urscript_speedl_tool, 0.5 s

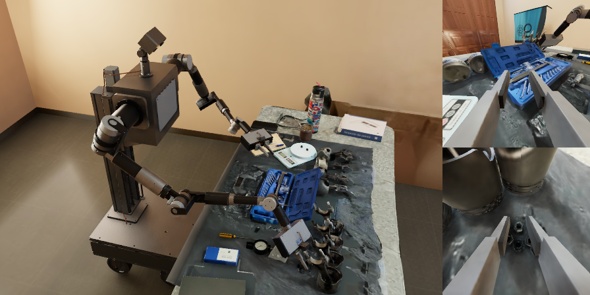R 344 1282 1054, 48 71 -51, -73 0 -69, 21. L 249 1193 1689, 51 17 -84, -86 0 -52, 25. Base. Head 0 43. Camera 1304, 0 56 83, 100 0 0

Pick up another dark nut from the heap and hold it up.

speedl(in_tool([-0.006, 0.000, 0.009, 0.01, 0.01, 0.00]), a=5) # right
rq_move(188) # right
speedl(in_tool([0.000, 0.000, 0.000, 0.00, 0.00, 0.00]), a=5) # left
rq_move(178) # left
set_base([0.000, 0.000, 0.000])
set_head([0.00, 0.00])
